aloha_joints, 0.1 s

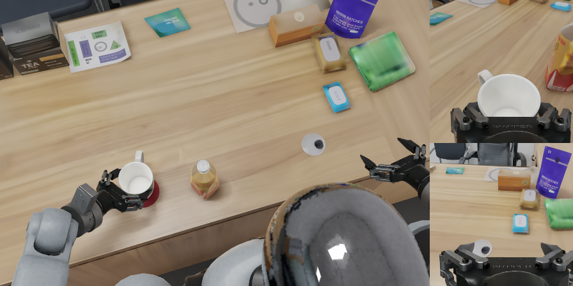R joints -121 74 70 134 20 -32 -37, 298 -343 185, 78 21 -59, 24 -97 -2, 102. L joints 105 -39 -41 -112 -23 20 38, 359 242 82, 49 -58 -66, -76 -65 0, 84. Camera -23 119 1288, 34 -7 -94, -19 -98 0
[1.836, -0.689, -0.720, -1.952, -0.402, 0.343, 0.669, 0.83, -2.105, 1.285, 1.224, 2.336, 0.346, -0.564, -0.640, 1.00]

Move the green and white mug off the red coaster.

[1.604, -0.647, -0.621, -1.869, -0.435, 0.411, 0.706, 0.63, -2.105, 1.285, 1.224, 2.336, 0.346, -0.564, -0.640, 1.00]
